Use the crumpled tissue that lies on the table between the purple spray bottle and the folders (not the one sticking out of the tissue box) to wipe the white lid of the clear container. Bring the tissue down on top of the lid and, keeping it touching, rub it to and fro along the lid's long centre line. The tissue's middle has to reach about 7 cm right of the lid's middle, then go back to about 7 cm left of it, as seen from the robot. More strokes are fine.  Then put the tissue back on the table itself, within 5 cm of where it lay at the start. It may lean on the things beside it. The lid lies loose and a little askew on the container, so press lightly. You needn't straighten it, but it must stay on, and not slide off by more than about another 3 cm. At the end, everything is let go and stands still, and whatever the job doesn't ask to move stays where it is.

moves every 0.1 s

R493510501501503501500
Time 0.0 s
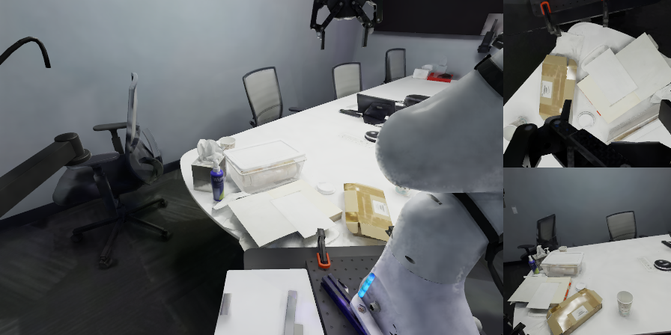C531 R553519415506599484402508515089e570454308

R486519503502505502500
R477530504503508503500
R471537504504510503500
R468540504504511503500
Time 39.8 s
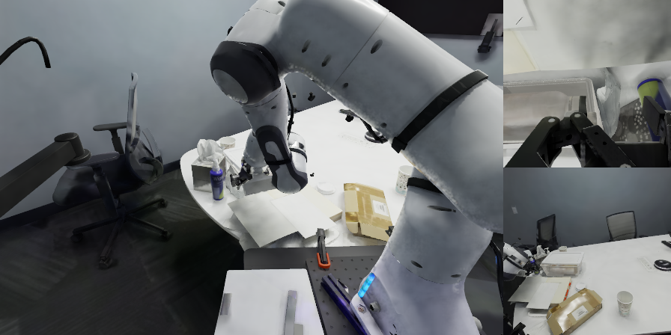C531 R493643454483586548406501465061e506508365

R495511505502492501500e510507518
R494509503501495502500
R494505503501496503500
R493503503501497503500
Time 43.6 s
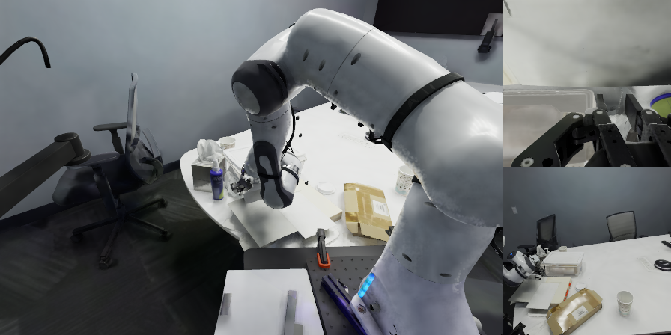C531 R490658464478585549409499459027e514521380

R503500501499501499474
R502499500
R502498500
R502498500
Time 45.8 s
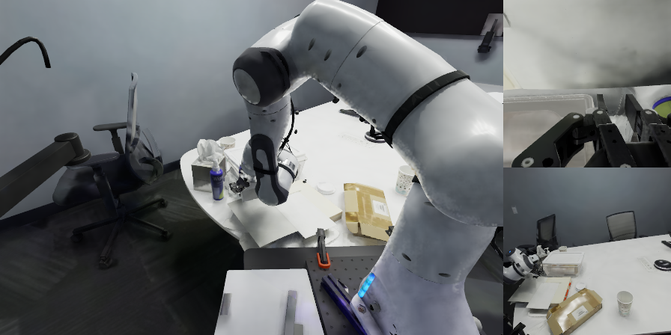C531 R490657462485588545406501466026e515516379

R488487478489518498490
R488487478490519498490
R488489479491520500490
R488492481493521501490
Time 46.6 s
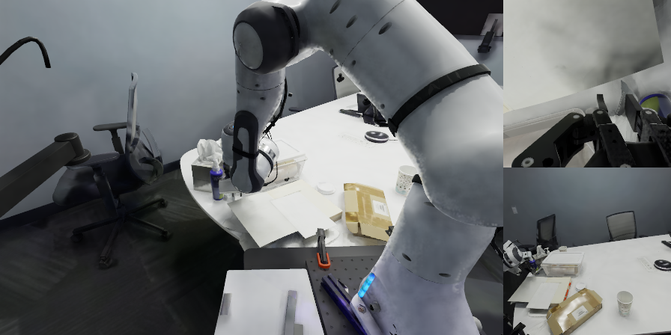C531 R485652453498594534400500494026e516503375

R491500490498513500490
R490499491498513500490
R490499492498513501490
R490499494499513501490
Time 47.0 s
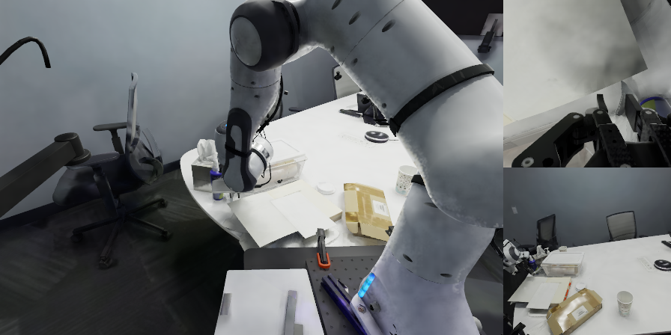C531 R483651450502595531400501503026e515502373

R492500496499511501490
R493501498500508501490
R494502500500506501490
R495502501501505501490
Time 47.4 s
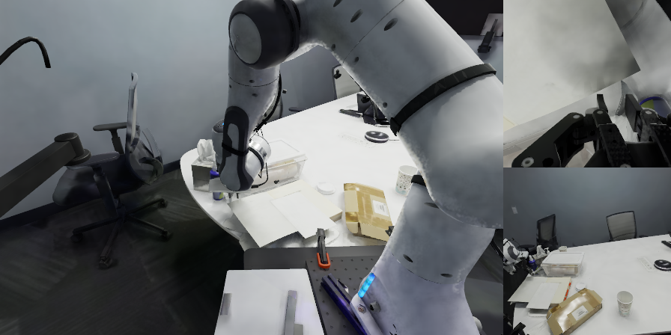C531 R482651449503595530400501506026e515501372

R495502501501505501490
R495502501501505501490
R495502501501504500490
R496503502
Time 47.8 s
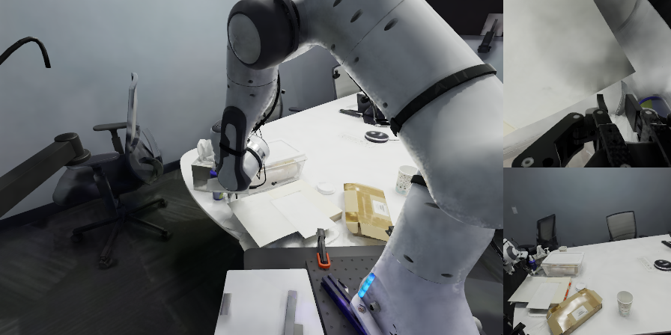C531 R481651449503595530401500510026e514501371

R498502503
R500503504
R501504504
R501504503
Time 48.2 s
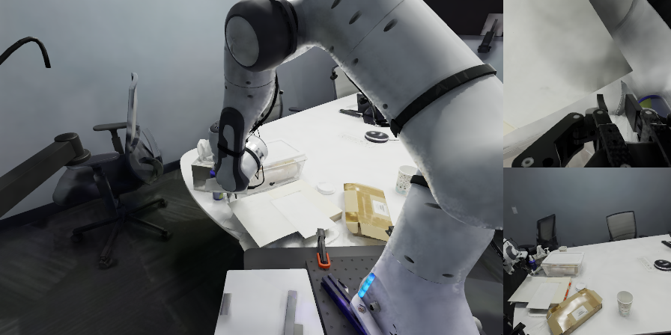C531 R481651449504595530401501511026e513502370

R500503502
hold
hold
hold
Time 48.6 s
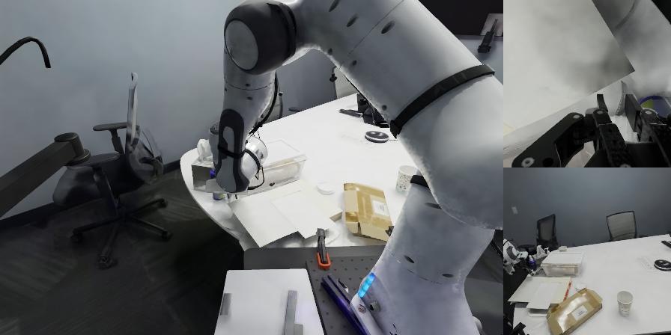C531 R481652450504595531401501511026e513503371

hold
hold
hold
R500499499500500501521
R500499499500500501521
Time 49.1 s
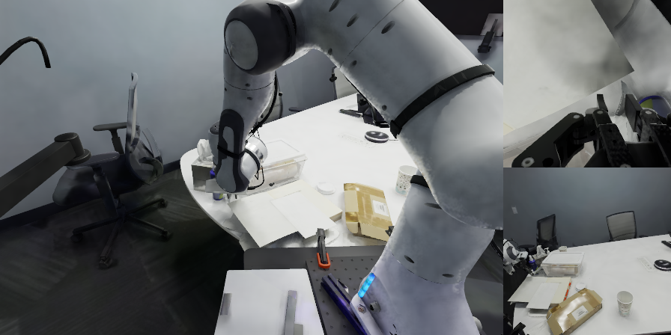C531 R481652450504595531401501511030e513503371

R500499499500500501521
R500499500500500501512
hold
hold
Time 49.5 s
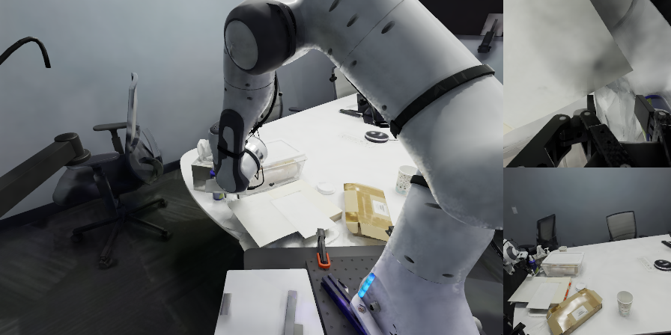C531 R481651450504595531401500511046e513503371

hold
R502500499
R502500499
R502500499
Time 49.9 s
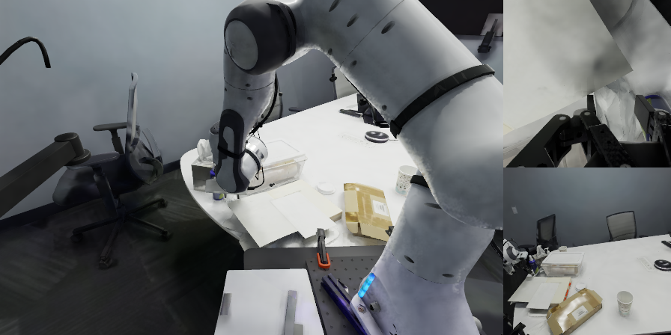C531 R481651450504595531401500511046e513503371

hold
hold
R500491497
R499482494
